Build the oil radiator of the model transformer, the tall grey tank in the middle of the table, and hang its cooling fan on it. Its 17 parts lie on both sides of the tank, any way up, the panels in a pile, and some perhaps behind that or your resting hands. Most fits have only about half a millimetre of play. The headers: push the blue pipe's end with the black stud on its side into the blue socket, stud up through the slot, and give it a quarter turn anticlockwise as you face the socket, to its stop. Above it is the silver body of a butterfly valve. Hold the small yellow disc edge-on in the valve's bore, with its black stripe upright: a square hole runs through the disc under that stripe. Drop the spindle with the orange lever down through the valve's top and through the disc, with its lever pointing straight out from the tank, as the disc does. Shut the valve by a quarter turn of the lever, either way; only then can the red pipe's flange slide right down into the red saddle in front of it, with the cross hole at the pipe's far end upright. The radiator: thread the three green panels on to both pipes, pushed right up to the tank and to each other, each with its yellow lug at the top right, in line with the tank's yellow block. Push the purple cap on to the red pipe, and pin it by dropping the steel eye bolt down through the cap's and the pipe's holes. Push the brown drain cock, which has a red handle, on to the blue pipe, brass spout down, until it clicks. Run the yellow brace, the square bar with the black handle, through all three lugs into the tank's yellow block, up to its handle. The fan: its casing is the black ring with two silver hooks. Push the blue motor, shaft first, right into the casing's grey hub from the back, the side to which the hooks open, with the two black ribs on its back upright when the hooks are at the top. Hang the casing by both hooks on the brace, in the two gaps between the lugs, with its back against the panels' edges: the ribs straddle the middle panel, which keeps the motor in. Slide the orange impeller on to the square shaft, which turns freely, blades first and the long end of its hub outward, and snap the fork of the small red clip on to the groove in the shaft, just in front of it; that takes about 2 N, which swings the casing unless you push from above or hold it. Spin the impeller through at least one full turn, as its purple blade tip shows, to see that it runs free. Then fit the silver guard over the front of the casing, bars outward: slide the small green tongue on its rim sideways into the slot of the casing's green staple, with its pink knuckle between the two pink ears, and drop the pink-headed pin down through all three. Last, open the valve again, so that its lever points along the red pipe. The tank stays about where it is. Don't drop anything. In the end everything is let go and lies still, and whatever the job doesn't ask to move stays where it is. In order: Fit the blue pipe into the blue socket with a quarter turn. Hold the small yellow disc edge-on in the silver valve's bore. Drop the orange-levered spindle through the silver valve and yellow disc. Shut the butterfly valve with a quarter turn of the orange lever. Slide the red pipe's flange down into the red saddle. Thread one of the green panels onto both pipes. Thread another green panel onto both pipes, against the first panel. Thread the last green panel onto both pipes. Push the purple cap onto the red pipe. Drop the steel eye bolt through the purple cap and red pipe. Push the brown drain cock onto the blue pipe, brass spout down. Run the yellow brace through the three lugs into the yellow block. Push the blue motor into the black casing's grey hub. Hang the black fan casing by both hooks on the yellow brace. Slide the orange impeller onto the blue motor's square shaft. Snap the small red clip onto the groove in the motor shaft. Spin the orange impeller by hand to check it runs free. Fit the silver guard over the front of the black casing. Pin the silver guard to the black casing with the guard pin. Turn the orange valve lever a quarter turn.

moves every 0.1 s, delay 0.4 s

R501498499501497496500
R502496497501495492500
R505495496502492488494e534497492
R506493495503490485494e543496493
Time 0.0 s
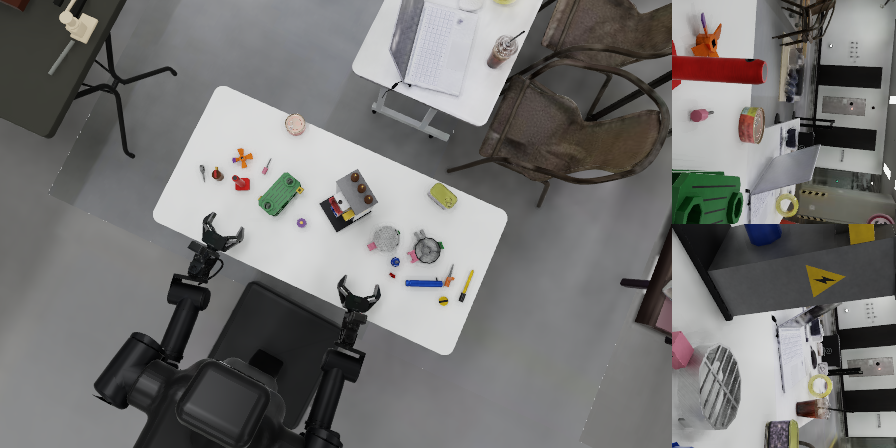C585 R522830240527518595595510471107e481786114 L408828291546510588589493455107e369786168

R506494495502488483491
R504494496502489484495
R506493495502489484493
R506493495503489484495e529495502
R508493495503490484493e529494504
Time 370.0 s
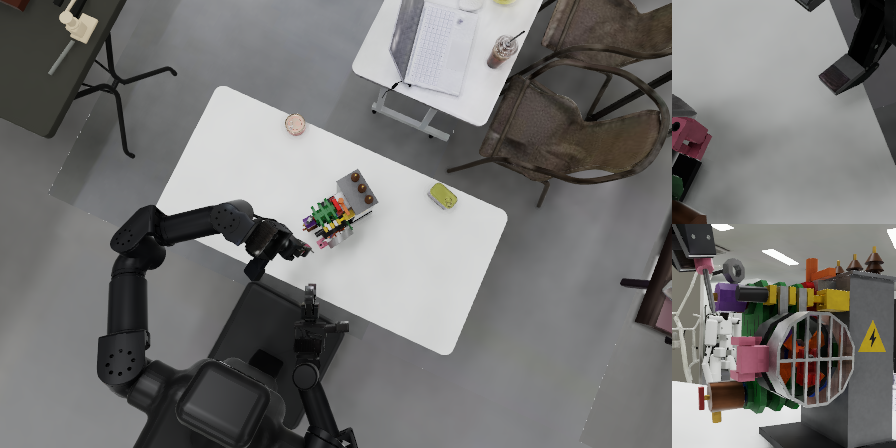C585 R478811238502499600501600501106e498781106 L477794259545589491436539566015e375746258

L512498503512508509490
L509500502508505507490
L505503501504502503490
L501507500
L500509499
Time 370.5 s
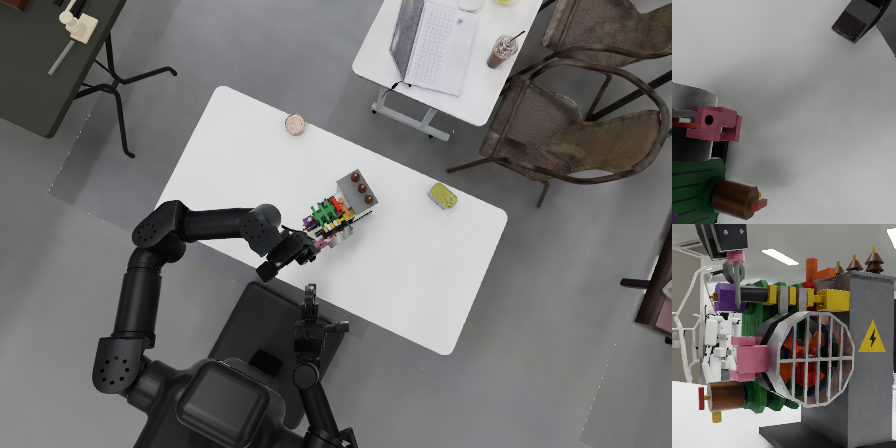C585 R478811238502499600501600501106e498781106 L483791261529595507442512580015e391738261

L500510498
L500509498
L500507498
L500504499
L501502499
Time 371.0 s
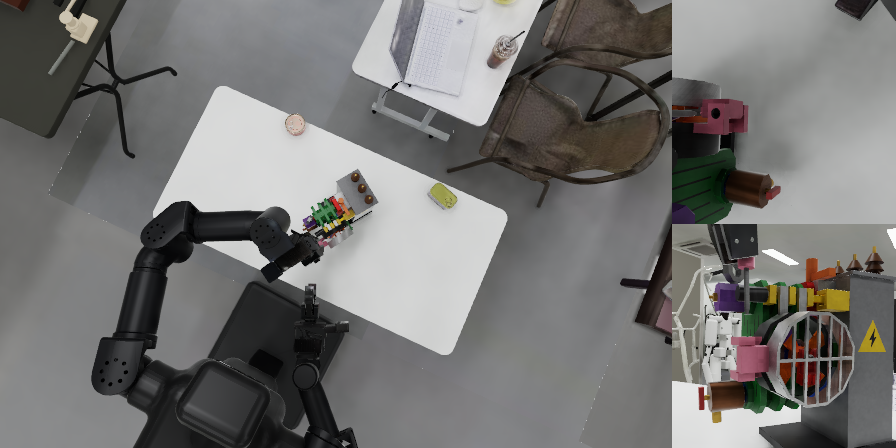C585 R478811238502499600501600501106e498781106 L485793262525596514445502584015e396736261

L501502499
L500502499
L500502499
hold
hold
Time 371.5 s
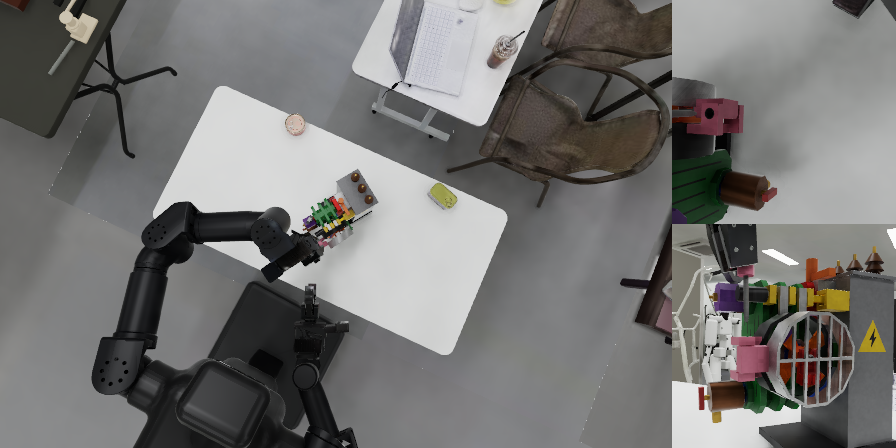C585 R478811238502499600501600501106e498781106 L485794262524596513445502584015e396737261

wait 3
R509502508500497500487
R519504516500494500487
R529503523501492498470
R530502525501491498477
R530501524501492498486
R530501524501492499494
R530502524500492499500
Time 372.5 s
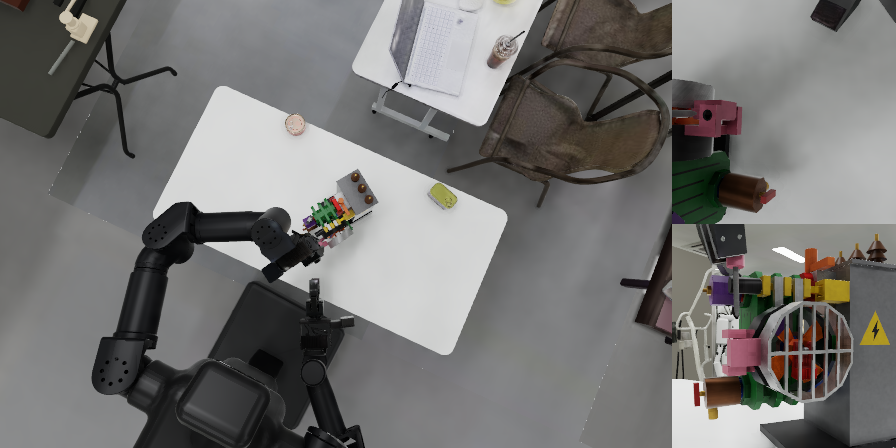C585 R482813241496500600500600500092e503781109 L485795262524596513445502584015e396737261

R529501523501493499500
R519499516501496499500
R514501514500496499500
R511502514500495500500
R513500514501497499500
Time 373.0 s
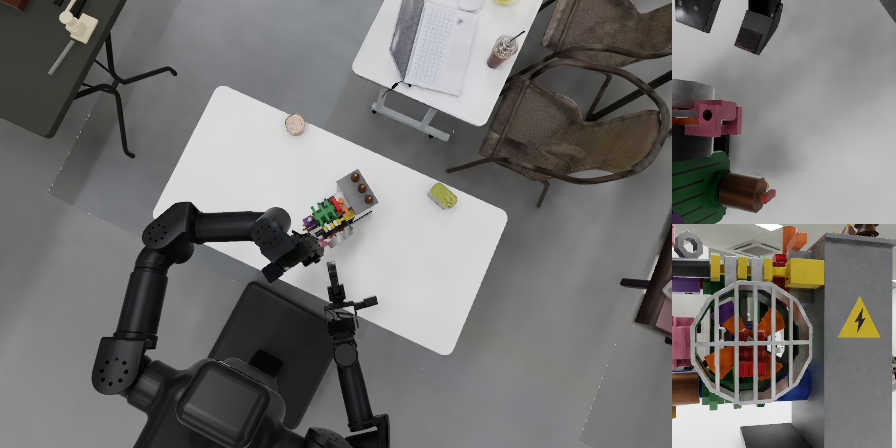C585 R495815253480500598500600500071e517780119 L485795262524596513445502584015e397737261

R510500512501497499500e503501512
R507501509
R508499507
R503499507500499500500
R499499507
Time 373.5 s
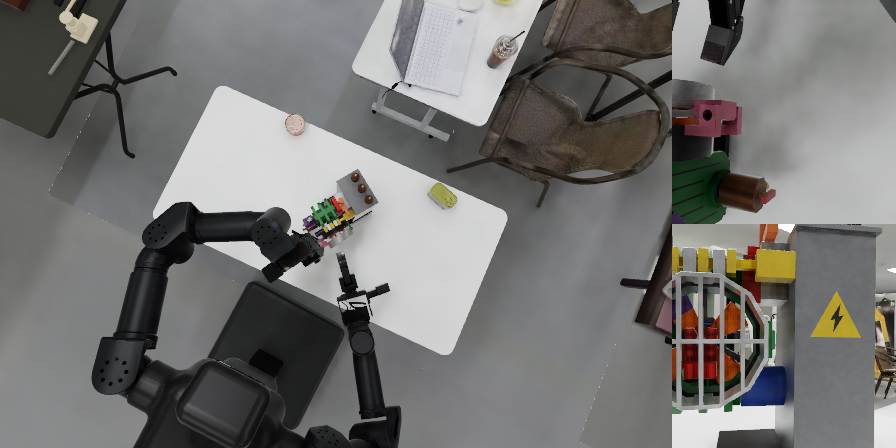C585 R501815259473499596500600501071e522779128 L485795262524596513445502584015e397737261

R498499508
R497500507
R498500505
R499500502
hold
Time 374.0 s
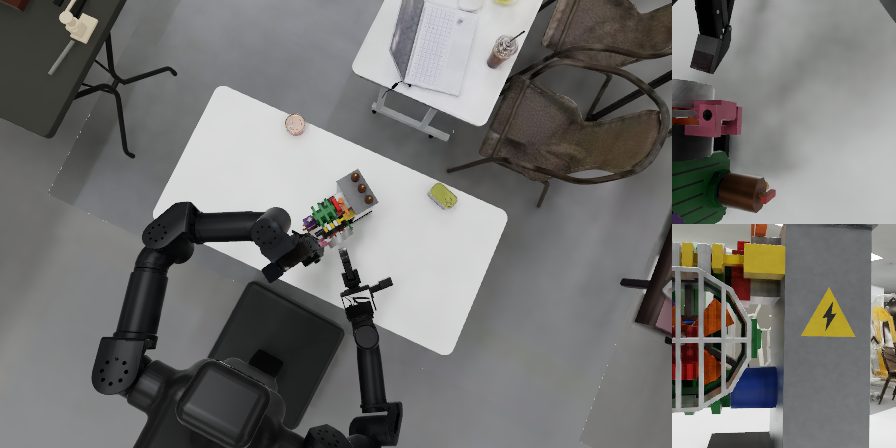C585 R502815263471499596501600501071e522780131 L485795262524596513445502584015e397737261

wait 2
R499500502
R498500504
R498500504
R499500503
R499500502
R498500502
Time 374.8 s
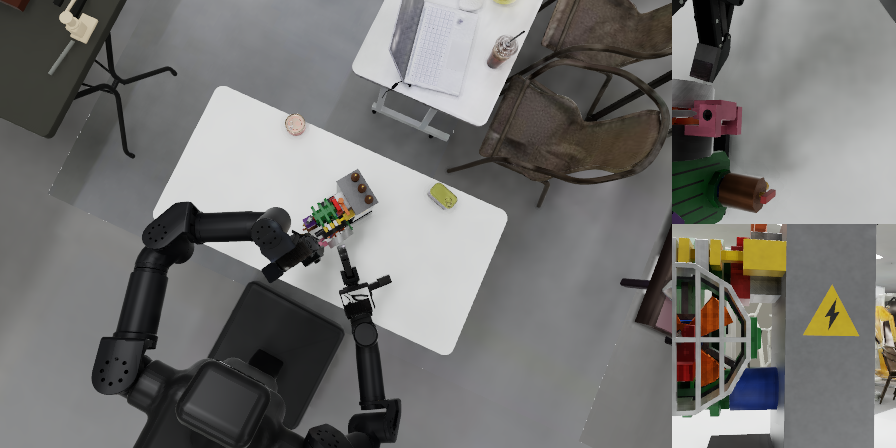C585 R501815265471499596501600501071e522780133 L485795262524596513445502584015e397737261

R499500502
R499500502
hold
hold
hold
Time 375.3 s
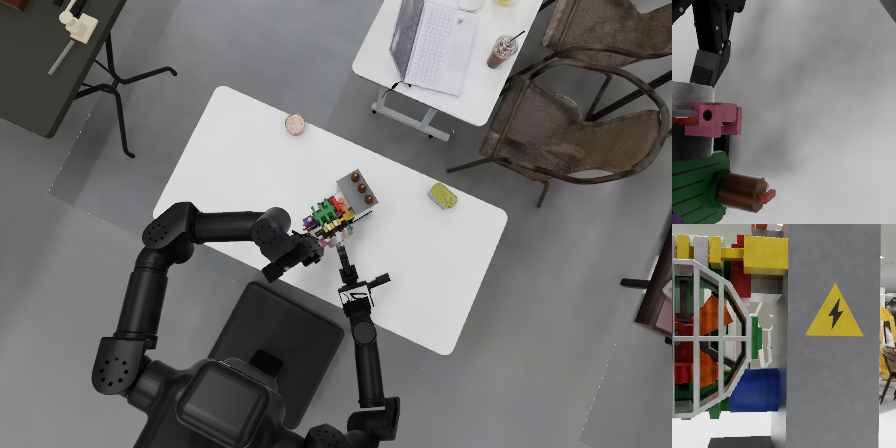C585 R501815266471499596501600501071e521781134 L485795262524596513445502584015e397737261

hold
L499501500501502501490
L498501500502503501490
L499501500
L499502500
L499504500
L499505499
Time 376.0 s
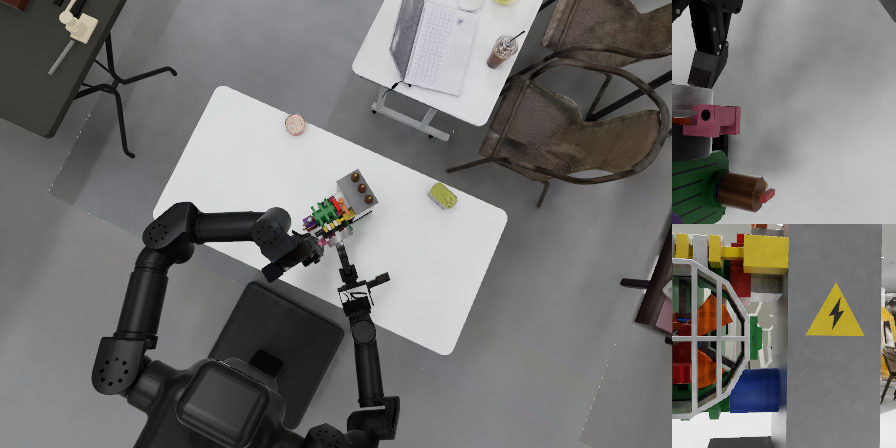C585 R500815266471499596501600501071e521781134 L485795262524596514446501584015e397737261

L499505499
L499505500
L499505500
L499504500
L499503499
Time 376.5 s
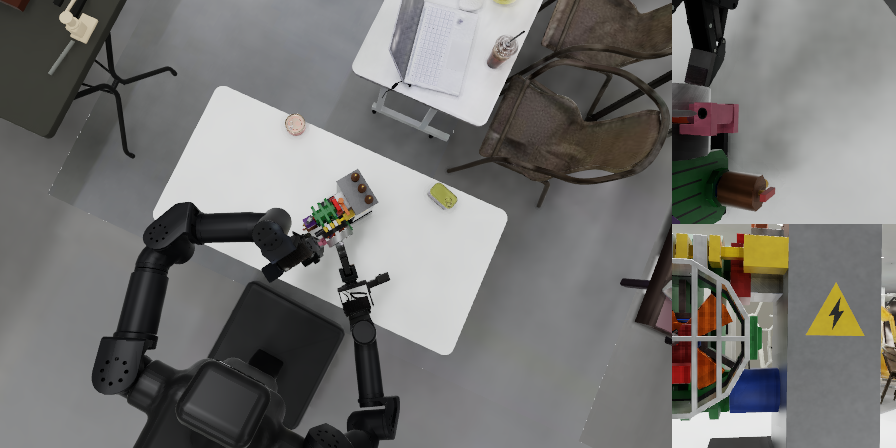C585 R500816266471499596501600501071e521781134 L485797262524596514447501585015e397738261

L499503499
L500504499
L500505500
L500506500
L498506500
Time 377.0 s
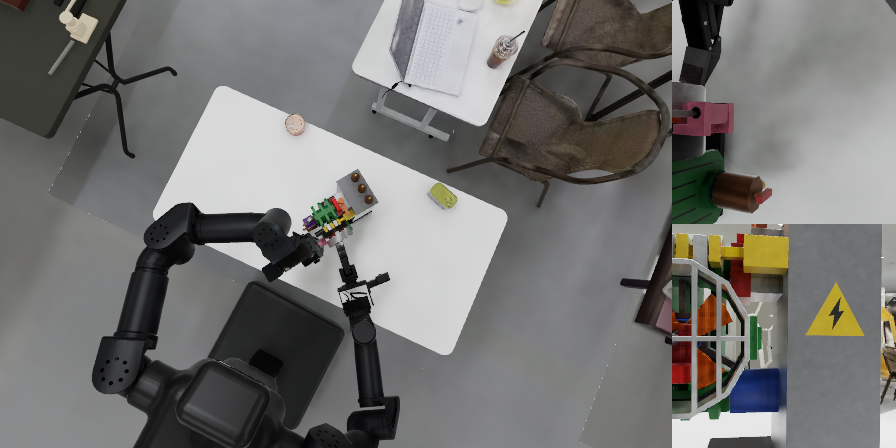C585 R500816266471499596501600501071e521781134 L484798262524596514447501585015e397738261

L500500500
L500500500
hold
hold
hold
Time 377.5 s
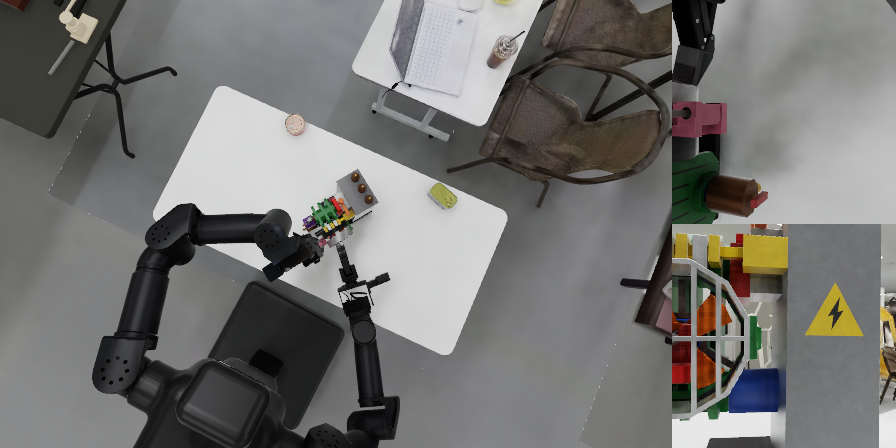C585 R500815266471499596501600501071e521781134 L484801262524596514447501585015e397740260

hold
L500501501501500499490
L500503501
L500504501
L500506501
L500500500
L500500500
hold
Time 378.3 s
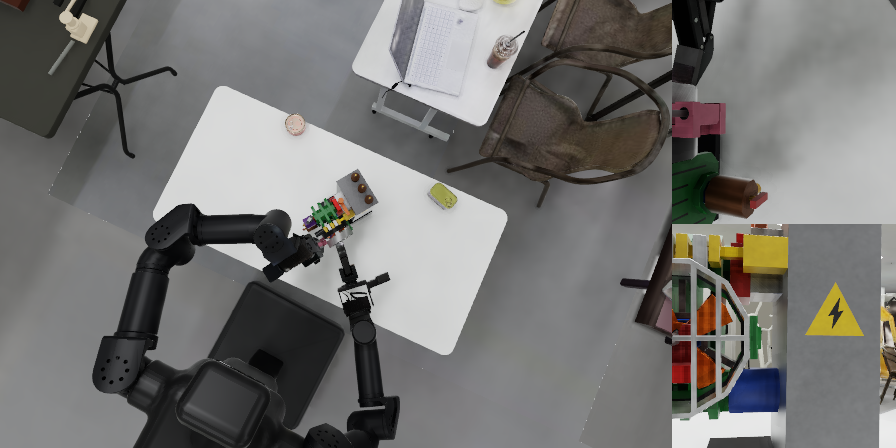C585 R500816266471499596501600501071e521781134 L484801262524596515447500585015e396740260

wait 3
L500501501500501499490
L500504501
L500505501
L500506501
L501507501
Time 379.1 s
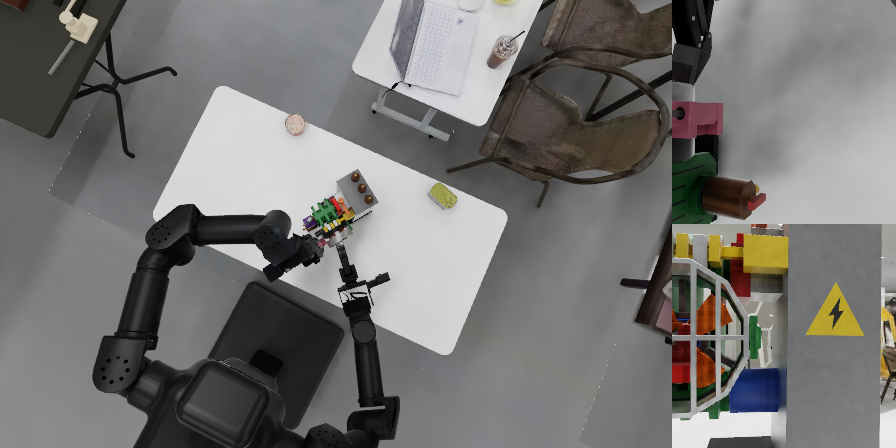C585 R500816266471499596501600501071e521781134 L484802262525596515447500585015e396741260

L500508501
L500507501
L500507500
L500508500
L500507501
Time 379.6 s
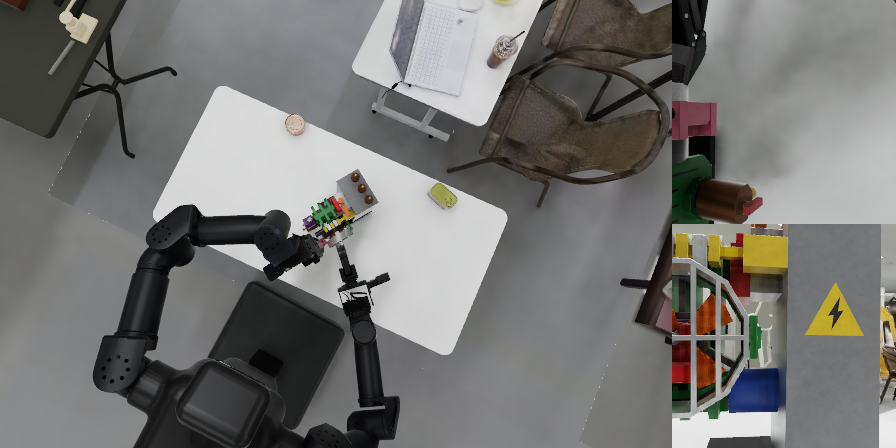C585 R500816266471499596501600501071e521781134 L485805262526596514448501585015e396742259

L500506500
L500506500
L500500500
L500500500
hold
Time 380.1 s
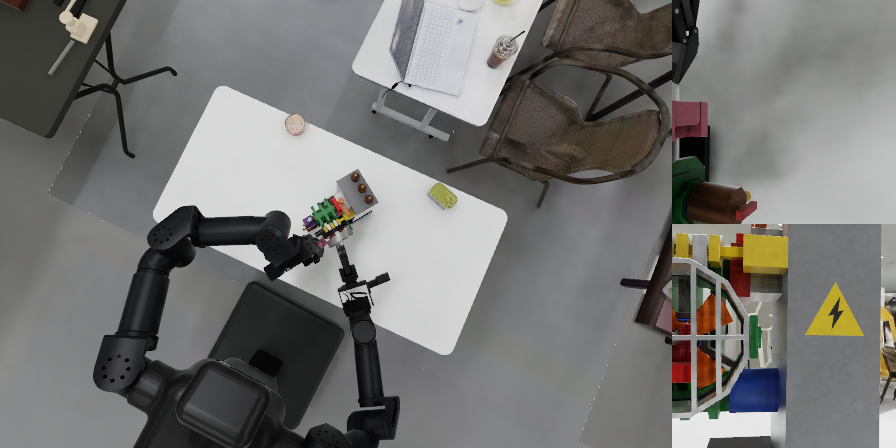C585 R500816266471499596501600501071e521781134 L485808262526596515448501585015e396743259

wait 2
L501501500501500499490
hold
L500502500
L500503500
L500503500
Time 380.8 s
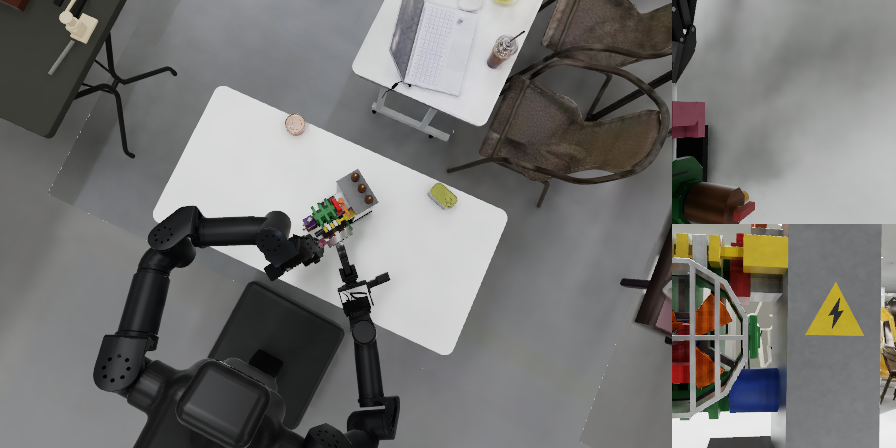C585 R500816266471499596501600501071e521781134 L485808262526596515448501585015e396743259

L500500500
hold
hold
hold
L500500500500500500526
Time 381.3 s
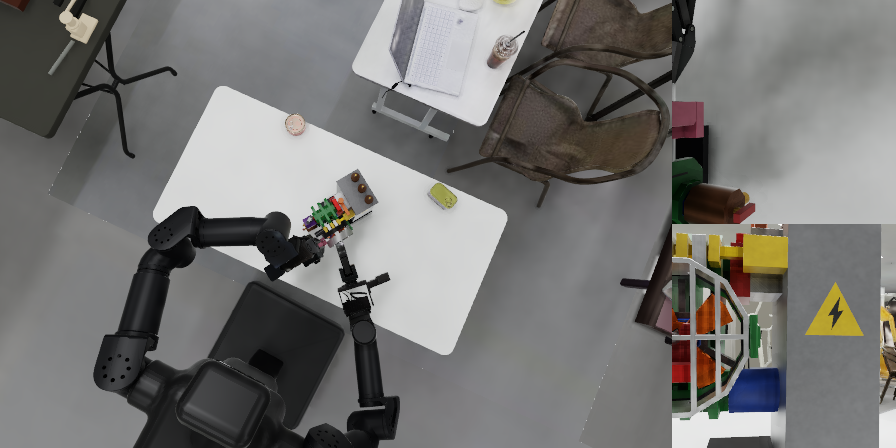C585 R500816266471499596501600501071e521781134 L485809262526595515448500585015e396744259

L500500500500500500526
L500500500500500500520
L500500500500500500505
hold
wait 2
R503500492 L498492498
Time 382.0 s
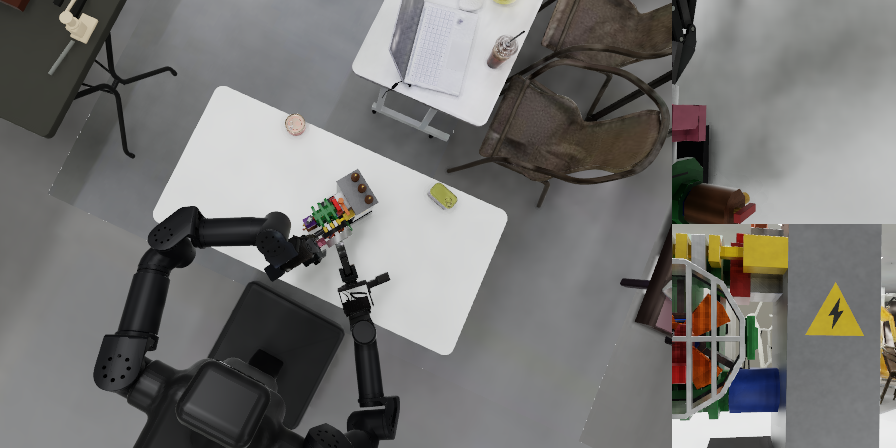C585 R500816266471499596501600501071e521780134 L485809262526595515448501585039e395744259

R506500483 L495484497
R512496477499501494500 L496474499502497498500
R516491476497502488500 L497469500504493497500
R517486482497503484500 L501474502506489495500
R516484486497504482500 L505480506508486494500
R515483488498504482500 L508485511508485494500
R516484488499503482500 L512485516507485493500
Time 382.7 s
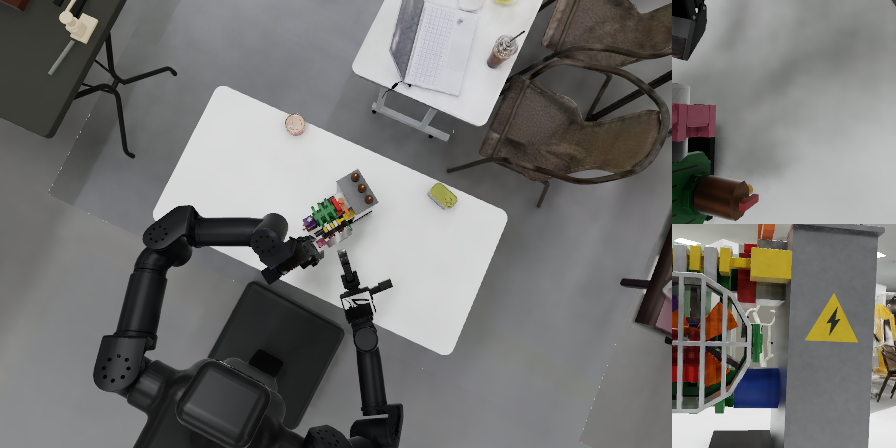C585 R503814260471502596507600500071e524778128 L483802261526595518445499583039e393743259

R517485488501503481500 L515484522508484493500
R518486488502503481500 L517484525508484494500
R516489488502502482500 L519485526507485494500e515495500
R516489488502501482500 L519485528507485494500e516493501
R511494492501500489500 L512490518506491496500
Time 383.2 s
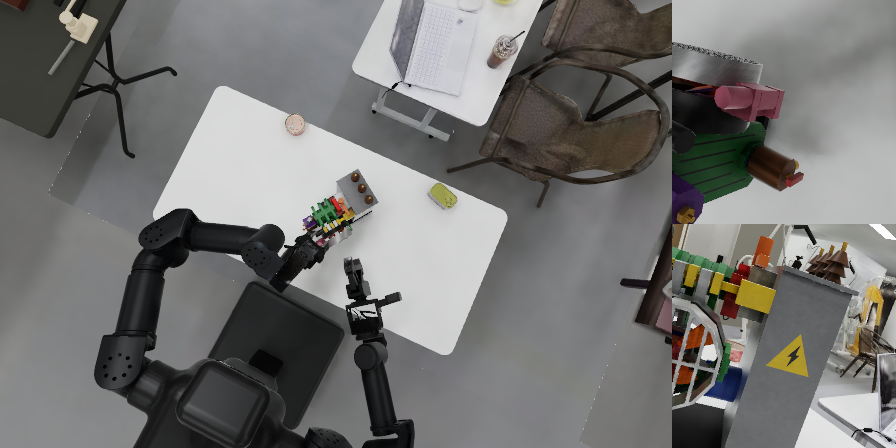C585 R512806253480514597539592495071e530771118 L487792268528588539424495565039e391744259

R511495493500500489500 L511490517505491496500
R514493491499499484500 L514488525507487496500
R512494493499500488500 L512491518505491497500
R511495493498500488500e507489493 L510492513503493497500
R512495491496499484500e510484493 L510491517504491497500e513490500
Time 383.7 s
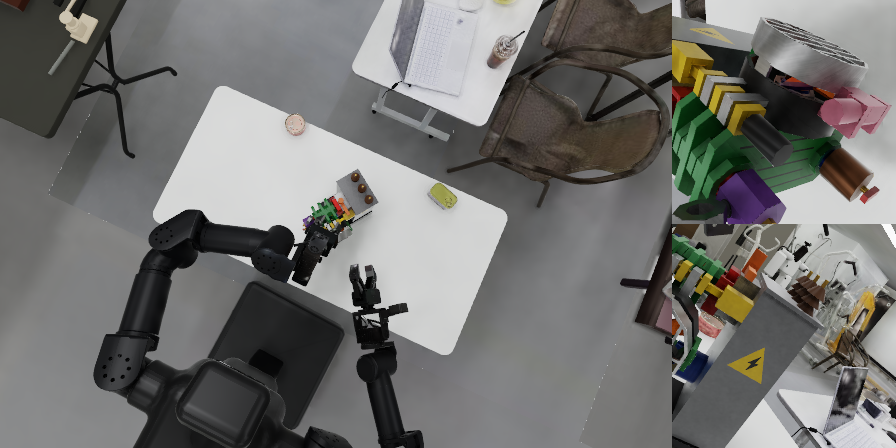C585 R519801248487516598564577496071e535765113 L495785280525579556410497544039e398744258

R515495491493500482500 L510492514504493497500e512489501
R513496492491500482500 L507493510504496498500
R511496492491501483500 L503496505
R511495493490501484500 L501498501
R509496494489501484500
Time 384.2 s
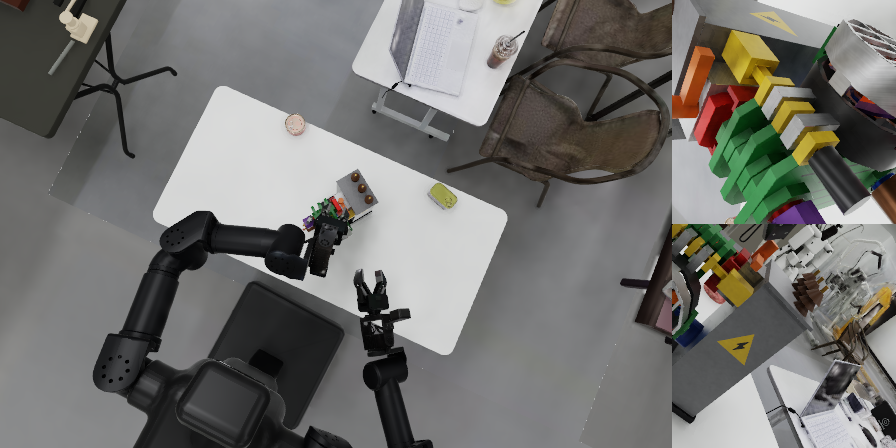C585 R525799244491524597582557493071e540757110 L500781290519573566404500528039e404742257

R509495496491502485500
R505496499495501491500 Le500492503
R504497498495501492500 Le500490503
R506498496493502490500 L500498502
R505497497493501490500
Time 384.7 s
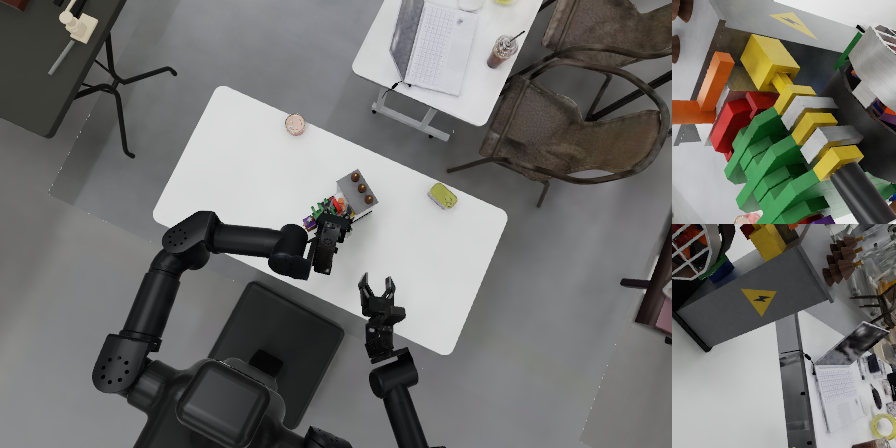C585 R531799240504544590595527482071e547747110 L501780291518571568403501525039e406741257

R505497498493501491500
R506497498493501491500
R503497500497501494500
R501497501
hold
